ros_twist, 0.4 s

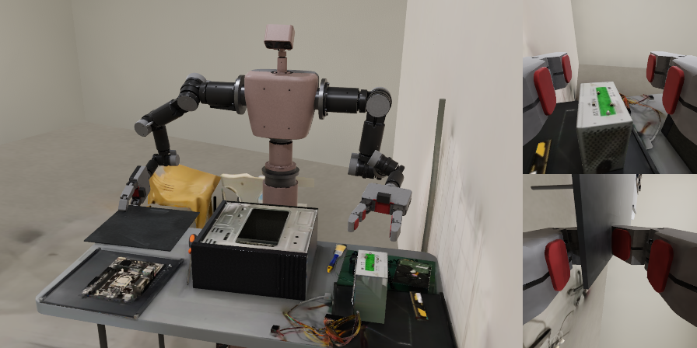R 274 -628 6, 96 5 -26, 26 2 97, 8. L 677 416 241, 98 -17 -10, -17 -98 0, 106. Camera 2072 432 912, -91 -23 -34, -24 97 0

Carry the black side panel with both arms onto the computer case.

right_twist: {linear: {x: -0.053, y: 0.022, z: 0.004}, angular: {x: -0.01, y: -0.01, z: -0.04}}
right_gripper: {position: 0.007}
left_twist: {linear: {x: 0.000, y: 0.000, z: 0.000}, angular: {x: 0.00, y: 0.00, z: 0.00}}
left_gripper: {position: 0.106}
